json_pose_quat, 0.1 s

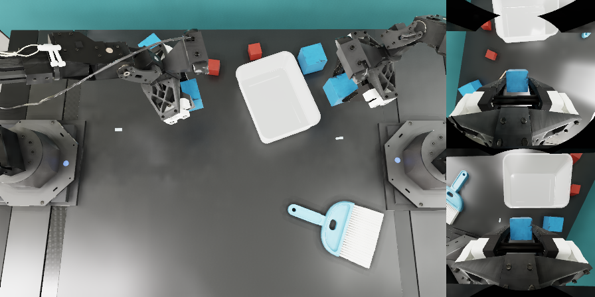R 149 -243 105, -12 41 -91, 94 35 3, 49. L 128 91 119, 8 -42 -90, -97 -26 3, 49. Camera -161 0 815, 24 2 -97, 1 -100 -2
{"right": {"position": [0.149, -0.243, 0.105], "rotation": [0.171, -0.556, -0.802, -0.135], "gripper": 0.049}, "left": {"position": [0.128, 0.091, 0.119], "rotation": [0.148, 0.775, -0.592, 0.164], "gripper": 0.049}}

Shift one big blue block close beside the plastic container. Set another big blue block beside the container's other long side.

{"right": {"position": [0.154, -0.231, 0.121], "rotation": [0.170, -0.559, -0.800, -0.138], "gripper": 0.034}, "left": {"position": [0.123, 0.023, 0.131], "rotation": [0.133, 0.796, -0.563, 0.180], "gripper": 0.034}}
